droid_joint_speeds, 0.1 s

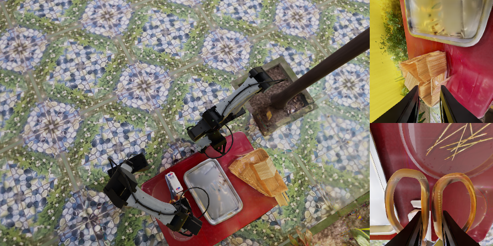R joints 29 105 77 -62 0 28, 290 -149 85, -1 0 -100, 1 -100 0, 26. L joints -81 66 44 -62 -49 11, 155 151 157, 76 5 -65, -65 0 -76, 27. Camera 141 -37 1116, -19 10 -98, 47 88 0

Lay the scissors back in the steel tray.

[0.18, 0.48, 0.71, -0.21, 0.02, 0.11, 0.81, 0.00, 0.00, 0.00, 0.00, 0.00, 0.00, 0.71]
